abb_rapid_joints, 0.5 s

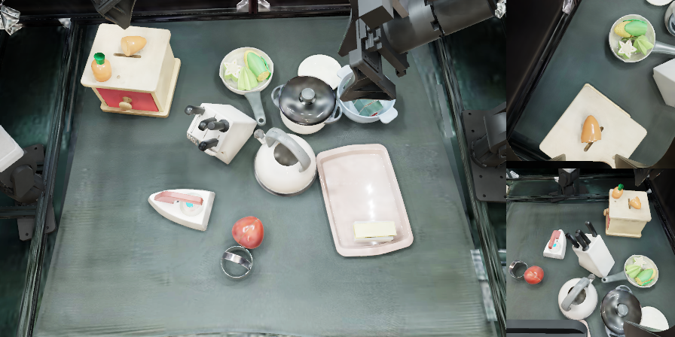R joints 0 75 83 -51 1 -1, 41 -133 283, 10 73 -68, 99 -12 3, 74. L joints 34 100 106 -79 8 21, 247 234 214, 14 -30 -94, -90 -43 1, 56. Camera -285 20 770, 36 -1 -93, -7 -100 -1
T_ROB_R: MoveAbsJ [0.1,74.7,83.1,-51.1,1.1,-0.8], vmax, fine, tool0;
T_ROB_R: g_MoveTo 74.0;
T_ROB_L: MoveAbsJ [33.8,99.8,106.4,-78.9,7.5,21.4], vmax, fine, tool0;
T_ROB_L: g_MoveTo 56.2;

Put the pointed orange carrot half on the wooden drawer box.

T_ROB_L: MoveAbsJ [33.9,100.2,106.7,-79.5,7.8,21.5], vmax, fine, tool0;
T_ROB_L: g_MoveTo 56.4;
